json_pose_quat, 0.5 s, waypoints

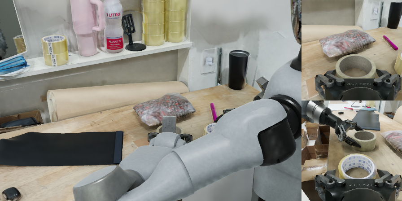R 315 -121 30, 46 74 -50, 85 -53 0, 102. L 430 -9 26, 56 -72 -42, -79 -62 0, 101. Camera -268 845 739, 60 -65 -46, -73 -68 0
{"right": {"position": [0.315, -0.121, 0.030], "rotation": [0.243, -0.757, -0.420, -0.437], "gripper": 0.102}, "left": {"position": [0.430, -0.009, 0.026], "rotation": [0.238, 0.757, -0.368, 0.485], "gripper": 0.101}}

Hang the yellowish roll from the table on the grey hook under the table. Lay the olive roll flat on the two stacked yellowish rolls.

{"right": {"position": [0.319, -0.111, 0.024], "rotation": [0.246, -0.755, -0.422, -0.438], "gripper": 0.077}, "left": {"position": [0.438, -0.015, 0.022], "rotation": [0.235, 0.759, -0.369, 0.483], "gripper": 0.077}}
